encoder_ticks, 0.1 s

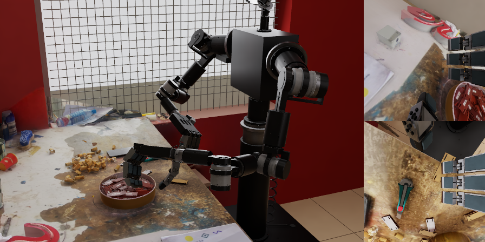R joints 121 -58 -120 -97 -89 -73 102, 290 -112 41, 40 -26 -88, -36 -93 11, 49, tips -112 -61 134, -113 -117 134, -90 -137 135, -65 -155 128. L joints -96 -69 -141 89 -83 -83 -76, 580 375 150, 25 32 -92, 96 -21 19, 58, tips -112 60 135, -120 128 137, -94 145 136, -70 163 128. Camera 938 1678 887, -32 -88 -34, -94 34 0
3428,1394,678,944,1032,1221,3204,49,-112,-61,134,-113,-117,134,-90,-137,135,-65,-155,128,952,1260,438,3060,1103,1104,1185,58,-112,60,135,-120,128,137,-94,145,136,-70,163,128

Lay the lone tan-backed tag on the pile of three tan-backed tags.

3494,1385,606,1049,1169,1175,3069,48,-112,-62,133,-113,-117,134,-90,-138,135,-65,-155,128,952,1260,438,3060,1103,1104,1185,57,-112,61,134,-120,128,137,-94,145,136,-70,163,128
